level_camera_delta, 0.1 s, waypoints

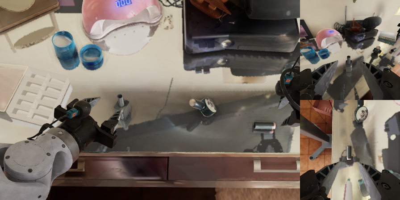R 276 807 402, -26 97 1, 4 0 100, 43. L -110 765 404, 44 46 77, 87 0 -49, 54. Camera 870, -2 88 48, 100 2 0

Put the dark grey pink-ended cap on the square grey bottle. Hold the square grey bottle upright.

R490529499500500500499 L511547520500500500501
